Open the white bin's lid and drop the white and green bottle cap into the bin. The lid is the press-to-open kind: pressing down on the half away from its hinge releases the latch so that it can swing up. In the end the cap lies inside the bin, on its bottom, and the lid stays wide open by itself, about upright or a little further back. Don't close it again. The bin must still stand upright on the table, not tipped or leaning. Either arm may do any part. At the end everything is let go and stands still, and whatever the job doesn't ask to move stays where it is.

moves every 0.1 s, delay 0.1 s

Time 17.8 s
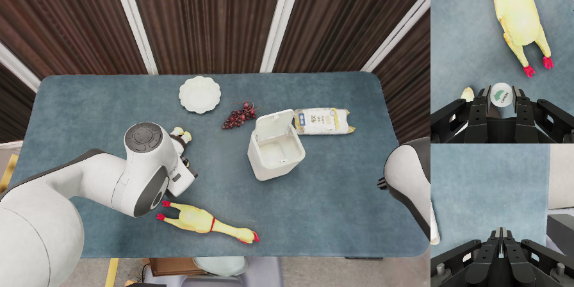C567 R603658288500600500495500400001e557551186 L466691299500600500430500428029e436552216

L534485510499503500490
L523490506
L519492506500501500490
L522491507500502500490
L534486509
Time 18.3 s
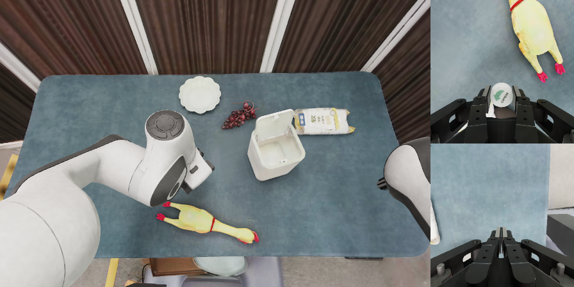C567 R603658288500600500495500400001e557551186 L479685303501600501427501431029e438553218

L523491506
L519492507500502501490
L522491508
L535486510500503500490
L522491506
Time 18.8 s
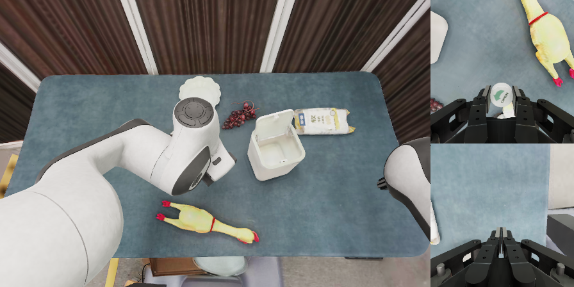C567 R603658288500600500495500400001e557551186 L495680306500600500424501435029e442554221

L517493506499501501490
L522492507500502501490
L536487510
L523492507
L517494507499502501490
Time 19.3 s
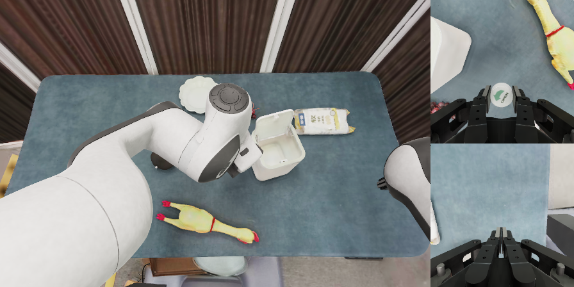C567 R603658288500600500495500400001e557551186 L507676310500600500423500437029e446557225

L522492508
L536488510500503500490
L524492506
L518495507500501501490
L522494509500502501490
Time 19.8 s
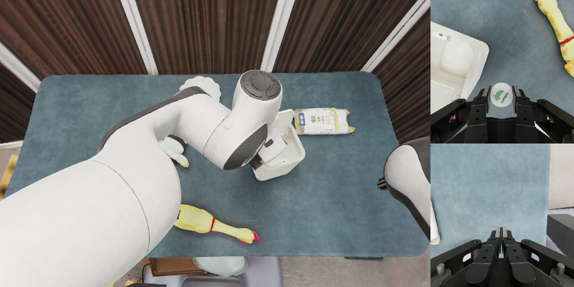C567 R603658288500600500495500400001e557551186 L518672313500600500420500440029e451560230

L536491510
L524494505
L519497507500502501490
L523497509
L532497510500502501490
